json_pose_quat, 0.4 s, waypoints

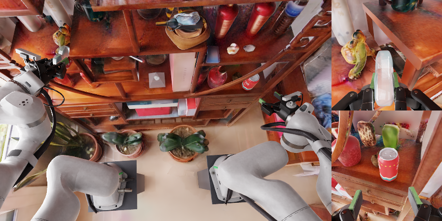R 338 -530 139, 83 30 -47, 34 -94 0, 83. L 454 403 400, 82 -40 -41, -43 -90 3, 30. Camera -38 1 1122, 32 -1 -95, -6 -100 -1
{"right": {"position": [0.338, -0.530, 0.139], "rotation": [0.090, -0.845, -0.149, -0.507], "gripper": 0.083}, "left": {"position": [0.454, 0.403, 0.400], "rotation": [0.129, 0.821, -0.177, 0.528], "gripper": 0.030}}

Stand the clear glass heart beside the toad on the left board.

{"right": {"gripper": 0.082}, "left": {"position": [0.471, 0.420, 0.389], "rotation": [0.118, 0.809, -0.171, 0.549], "gripper": 0.000}}
